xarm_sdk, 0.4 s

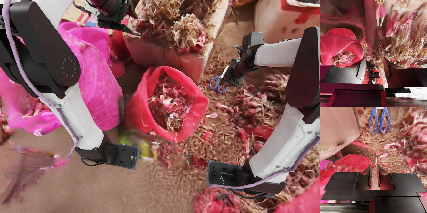R 386 -191 222, 22 7 -97, -37 -92 -15, 16. L 479 222 437, 32 -10 -94, 93 -14 33, 55. Camera 59 4 871, 26 13 -96, 17 -98 -8
right.set_servo_cartesian([386.0, -190.9, 222.1, -171.2, -9.8, -23.2])
right.set_gripper_position(157)
left.set_servo_cartesian([478.8, 222.5, 436.9, 160.6, 2.9, 80.4])
left.set_gripper_position(534)

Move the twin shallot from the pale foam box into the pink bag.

right.set_servo_cartesian([383.4, -195.0, 141.3, -179.5, -12.1, -27.2])
right.set_gripper_position(0)
left.set_servo_cartesian([522.5, 262.3, 397.9, 159.5, -4.4, 82.8])
left.set_gripper_position(546)
